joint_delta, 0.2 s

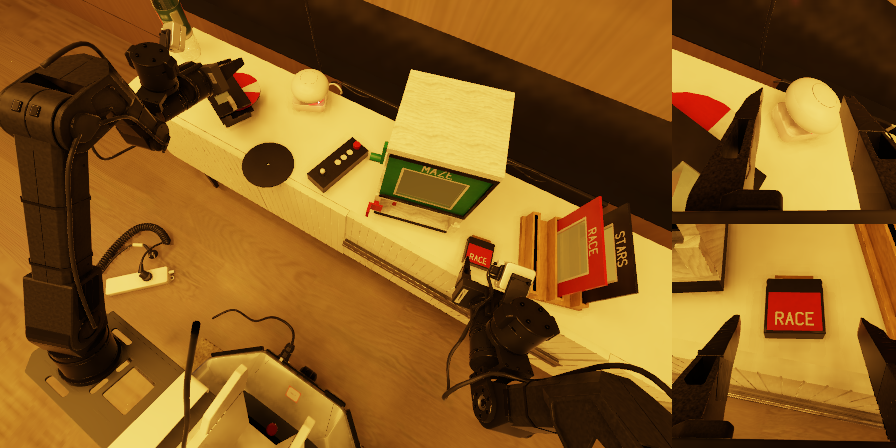R joints 20 110 -35 -74 -11 -5, 453 -195 345, 87 17 -47, 19 -98 0, 70. L joints 23 109 -55 -73 -26 -34, 536 455 440, 98 -6 -18, 3 -89 46, 45. Camera 183 -33 919, 32 21 -92, 54 -84 0

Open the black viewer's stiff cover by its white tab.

R500500500500500500501 L548520495492394551501
